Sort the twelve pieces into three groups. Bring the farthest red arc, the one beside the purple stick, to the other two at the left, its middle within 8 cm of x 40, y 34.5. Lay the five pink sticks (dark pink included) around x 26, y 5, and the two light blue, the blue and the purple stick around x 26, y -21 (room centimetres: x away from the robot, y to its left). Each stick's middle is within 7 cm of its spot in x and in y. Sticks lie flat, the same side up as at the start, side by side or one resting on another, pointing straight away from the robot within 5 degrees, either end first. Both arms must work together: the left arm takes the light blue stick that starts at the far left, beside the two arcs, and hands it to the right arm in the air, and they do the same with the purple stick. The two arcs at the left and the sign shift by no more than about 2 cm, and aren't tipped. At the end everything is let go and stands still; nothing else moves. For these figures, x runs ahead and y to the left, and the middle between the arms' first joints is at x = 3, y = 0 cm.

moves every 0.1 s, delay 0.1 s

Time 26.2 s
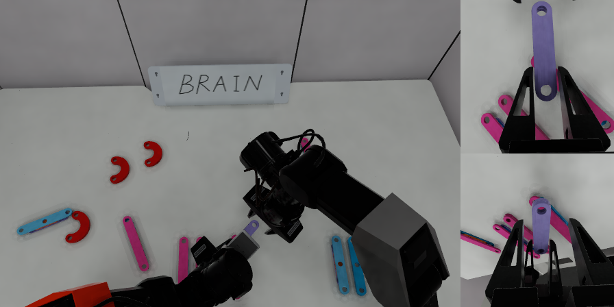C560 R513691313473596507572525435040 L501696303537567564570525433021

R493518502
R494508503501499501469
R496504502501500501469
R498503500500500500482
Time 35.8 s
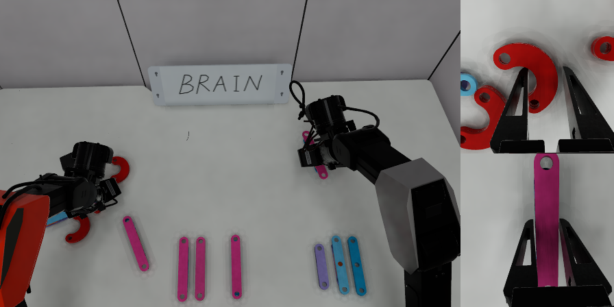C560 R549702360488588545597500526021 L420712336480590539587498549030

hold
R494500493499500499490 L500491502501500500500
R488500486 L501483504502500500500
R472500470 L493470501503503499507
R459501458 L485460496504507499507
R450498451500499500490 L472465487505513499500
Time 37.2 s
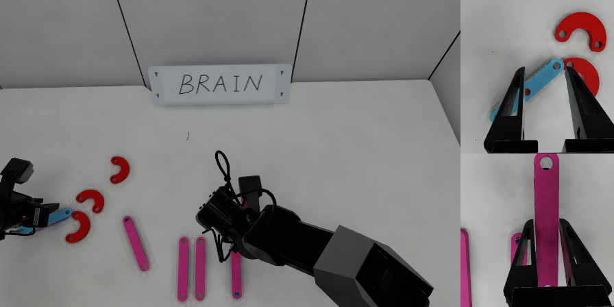C560 R506701314493587549599502510021 L398697326524582552594493467036

R452515451500502498490 L466502493505529498500
R473525463499502496490 L464505492505528498500
R490532476499502495490 L463507491504527498500
R501527490499503496490 L468508489502524497500
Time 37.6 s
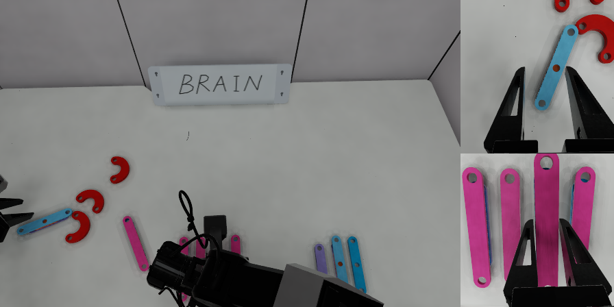C560 R492705298496587549600501506021 L387695322545577545569501428036

R501519497500501498490 L472508488501522496500
R498510500501500500514 L484507486499517496500
R498505500501500501509 L492505485498512495500
R499503500501500501505 L489508491499505497500
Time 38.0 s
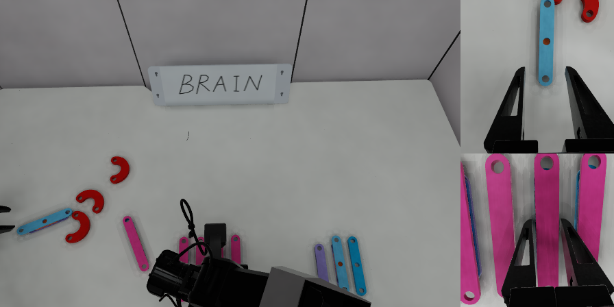C560 R493711297499587549600499504027 L382694317560574530542502409036

R500502499 L486511496498498498500
R500502499 L484513498498496499500
L483513498499496500500
L483513499499495500500
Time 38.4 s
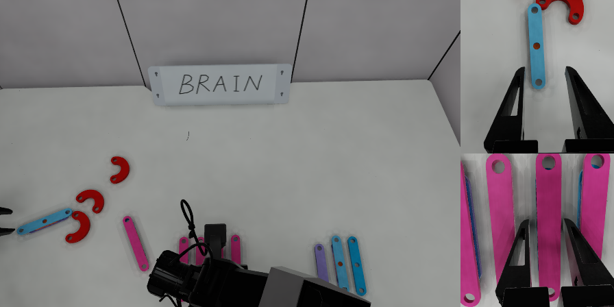C560 R492712297498587549600500504029 L383693315563573526538500407036

L483513499499495500500
L484512500500496500500
L484512500500496500500
L483512500500496500500
L484512500500496500500
L484512499500496500500
L484512499500495500500
L484512499500495500500
L500500500500500500500
L500500500
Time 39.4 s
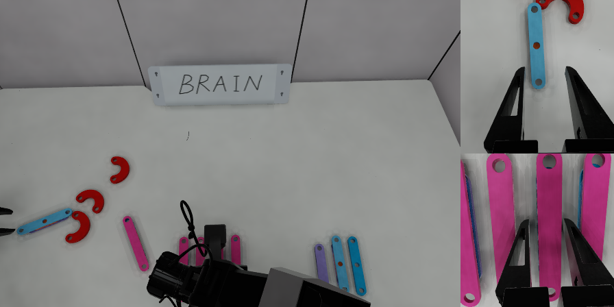C560 R492712297498587549600500504029 L383694315563573526537500407036

L499502505
L499502505
L499502504
L497501504
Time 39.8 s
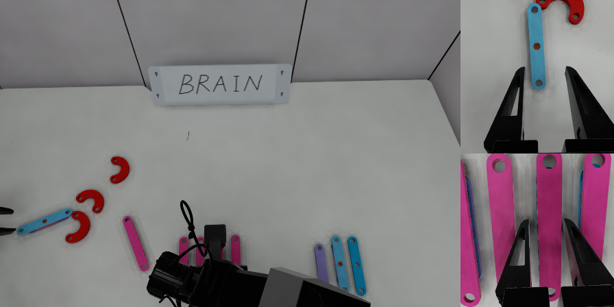C560 R492712297498587549600500504029 L383694316564573525537500407036

L498500503
L498500502
L498500502
L498500502
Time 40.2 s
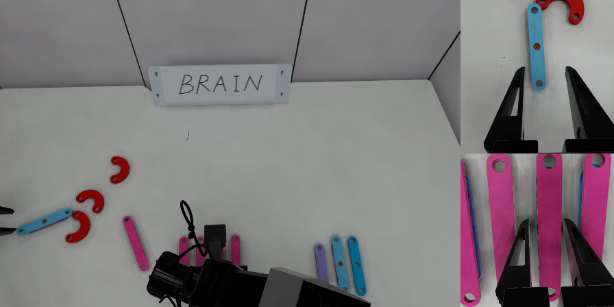C560 R492712297498587549600500504029 L384694316564573525537499407036

R499495501 L500504502500499500500
R497489501501500501500 L501508502
R495476503501501504500 L505518500499498499500
R494465504500502505500 L510525498498497498500
R496456507497506509511 L512529498497497498500
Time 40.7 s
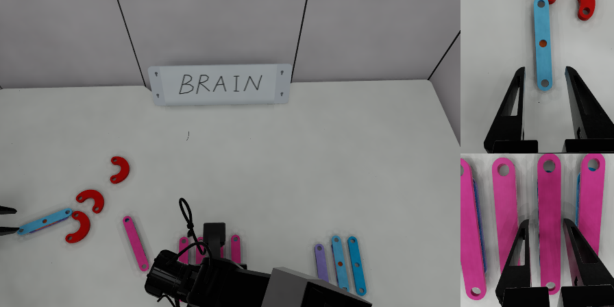C560 R492708297498587550600500503029 L383699317562573527539501408036

R499454510494510511511 L513527500
R509459513490514512507 L512519503500501500500
R514464513488516512500 L511514504501501500500
R522472514487518511500 L510506503
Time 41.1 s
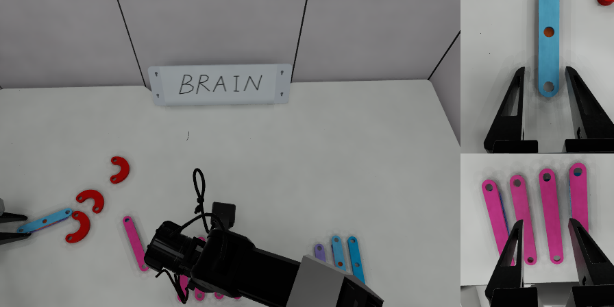C560 R492693299493592540598513488040 L383710318561574530543500410036

R526477515487518511500 L510502502
R531486516486518511500 L509499501500502499473
R533491517486518511500 L509498501500502500473
R534495518487518511500 L509497500500502500484
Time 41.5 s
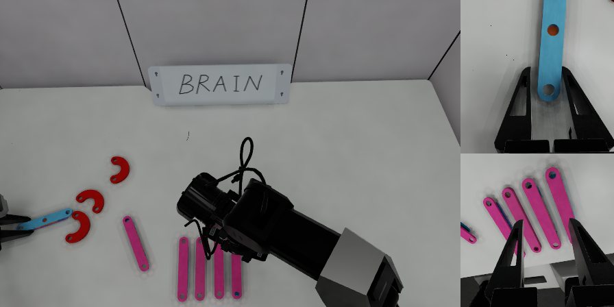C560 R503686305486597520588521458040 L383713319561573531544502410021

R531497519488517511500 L508496500500502500489
R526497518491513510500 L507487502500502501489
R521497516493510509500 L506479503501502501489
R514497510495507507500 L508470501500503500490
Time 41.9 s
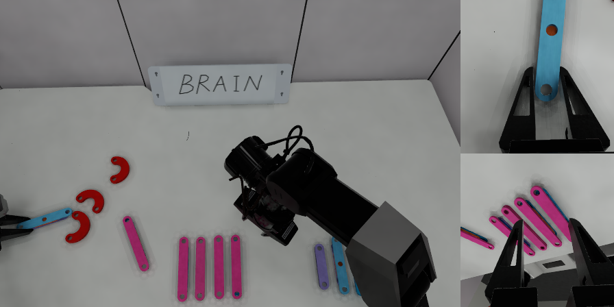C560 R511685311477597510577524441040 L383712320560573532544502410021

R509497507497504505500 L511464497499503499490
R504498503 L510473498
R502499502 L509484499
R501499500 L509491499
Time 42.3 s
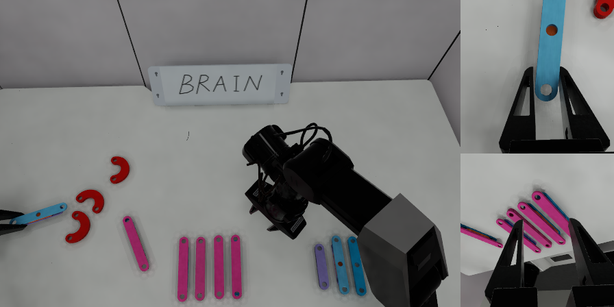C560 R514685313473596507573525436040 L383704319561573531544501410021

L509492499
L509493499
L509493499
L506494500
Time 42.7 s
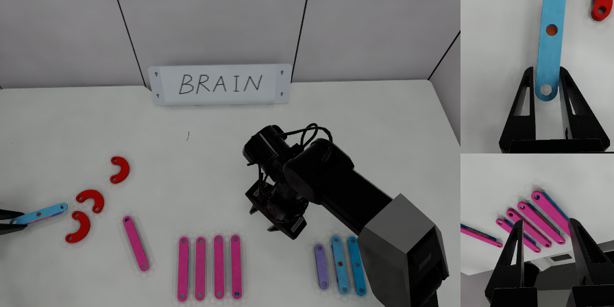C560 R514685313472596507573526436040 L384704319562573530544500410021

L504496500
L502498500
hold
hold
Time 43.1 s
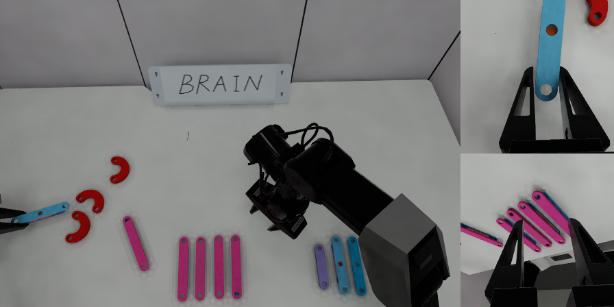C560 R514685313472596507573526436040 L385702319562573530543501410021

hold
L512499495
L523499490499500500490
L546496480499499500490
L562494475
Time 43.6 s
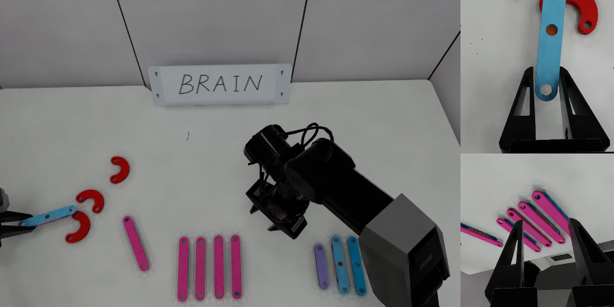C560 R514685313472596507573526436040 L391703317562573529543499410021

L572491473503498502490
L572491476506496505490
L572491476509496506490
L573491477510497506490
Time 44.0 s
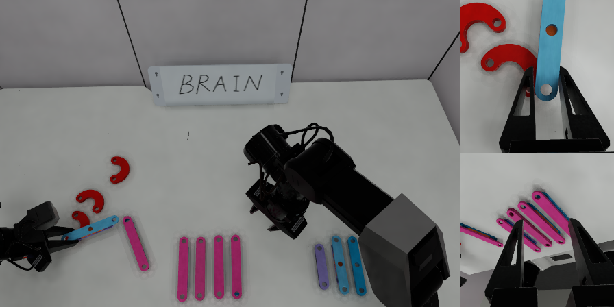C560 R514685313472596507573526436040 L417704310557575533551499414021

L573490479510498506490
L574489480511498505490
L576489482511497503490
L578489482509497501490
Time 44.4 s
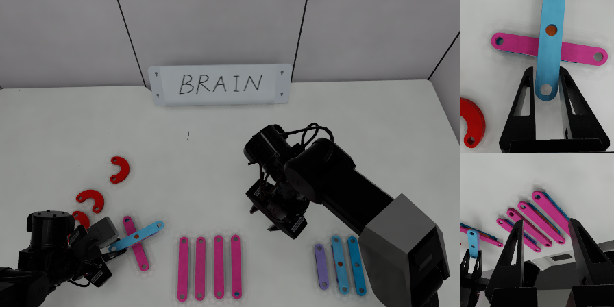C560 R514685313472596507573526436040 L443702305545576546561512421021

L581490482508496501490
L582493482506495501490
L583496482505494501490
L580500482504493502490
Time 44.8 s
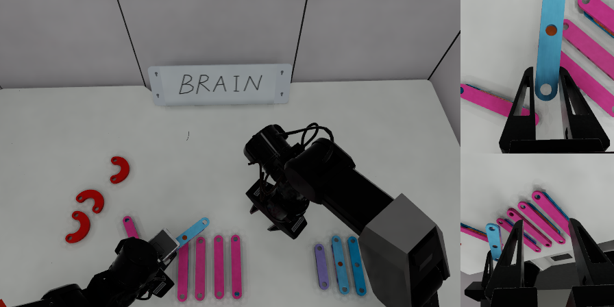C560 R514685313472596507573526436040 L471697301536570561572521433021

L571504486502495502490
L563507491501495503490
L538510502500495504490
L520512508499497505490
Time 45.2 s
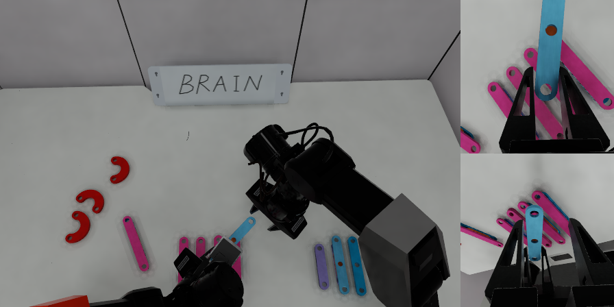C560 R514685313472596507573526436040 L495694299530568567578523442021

L503512508499497504490
L501506505
L500503502
L500502502
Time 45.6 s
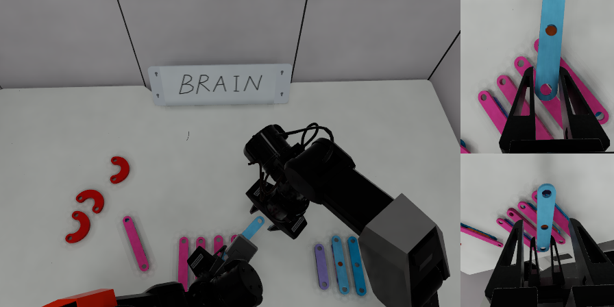C560 R514685313472596507573526436040 L498697300526570567578526443021

L500502502
L500501502
L500501502
hold
hold
